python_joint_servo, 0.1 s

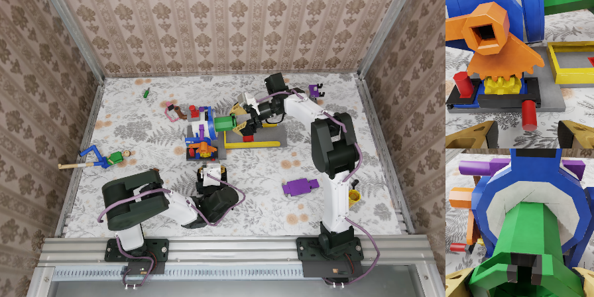R joints 18 124 95 -36 -67 -63, 402 -17 138, -13 93 -36, 99 13 -1, 63. L joints -69 101 29 36 -67 -34, 254 63 72, 97 3 -25, 3 -100 -1, 42. Camera -158 1 948, 49 3 -87, 0 -100 -3
right.servo_j([0.309, 2.166, 1.656, -0.627, -1.172, -1.103])
right.gripper.move(0.063)
left.servo_j([-1.196, 1.767, 0.510, 0.626, -1.172, -0.586])
left.gripper.move(0.042)

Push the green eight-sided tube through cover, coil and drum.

right.servo_j([0.342, 2.165, 1.633, -0.521, -1.162, -1.011])
right.gripper.move(0.022)
